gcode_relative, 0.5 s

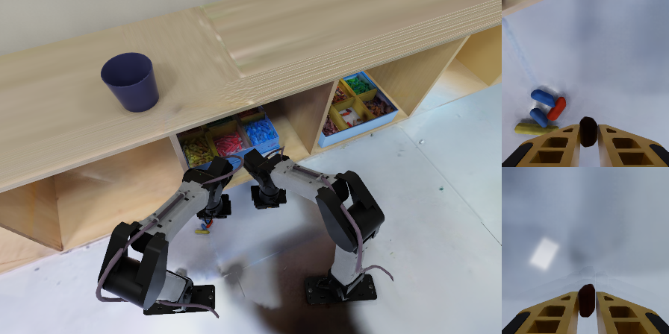R 265 -39 33, 2 3 -100, 4 -100 -3, 10. L 233 119 66, 9 -3 -100, 1 -100 3, 10. Camera -99 31 913, 50 -3 -86, -6 -100 0

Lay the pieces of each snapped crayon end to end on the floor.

T1 G91 G1 X-0.4 Y-4.5 Z-5.3 A-0.7 B0.5 C-0.7 S0.0
T2 G91 G1 X-6.0 Y7.1 Z-11.1 A1.7 B1.7 C-0.1 S0.0
